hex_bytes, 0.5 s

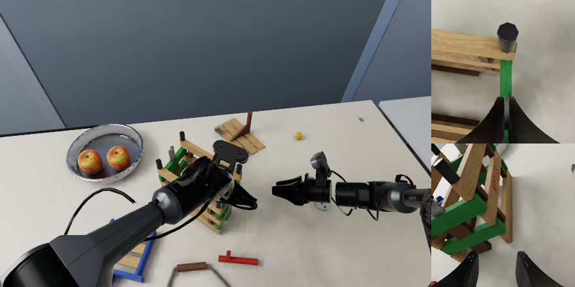R 163 640 392, -88 37 29, 46 55 70, 30. L 32 599 363, 25 85 46, 88 0 -47, 3. Camera 746, 0 76 65, 100 0 0

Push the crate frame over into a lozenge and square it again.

800800800800800800B1D86380F83F7D7804836FFF
